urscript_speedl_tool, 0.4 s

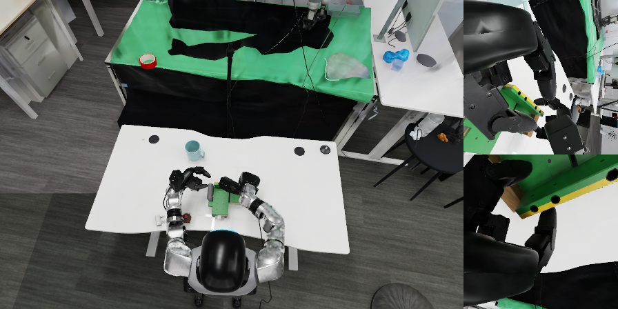R 56 1171 515, -32 95 -1, 7 3 100, 44, tips -11 57 133, -10 111 130, -48 45 63. L -86 1058 494, 97 7 -22, -23 8 -97, 31, tips 5 -69 132, 6 -104 130, -40 -46 63. Camera 1255, 1 86 51, 100 -2 0

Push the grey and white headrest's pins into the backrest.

speedl(in_tool([-0.001, -0.001, 0.000, 0.00, 0.01, -0.01]), a=5) # right
rq_move(124) # right
set_thumb([0.000, -0.002, 0.000]) # right
set_index([-0.001, 0.003, 0.000]) # right
set_middle([0.000, 0.000, 0.000]) # right
speedl(in_tool([0.000, 0.000, 0.000, 0.00, 0.00, 0.00]), a=5) # left
rq_move(160) # left
set_thumb([0.000, 0.000, 0.000]) # left
set_index([0.000, 0.000, 0.000]) # left
set_middle([0.000, 0.000, 0.000]) # left
